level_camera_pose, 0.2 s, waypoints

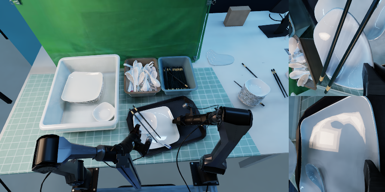R 156 890 408, -72 65 25, 70 70 18, 16. L -50 815 313, 31 68 67, -33 73 -60, 2. Camera 926, -2 83 55, 100 3 0
R539723352428565525570570518016 L488704328531568567467573440002

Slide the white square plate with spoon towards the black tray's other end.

R538724352428565524569570517015 L488704328531568567468573440000
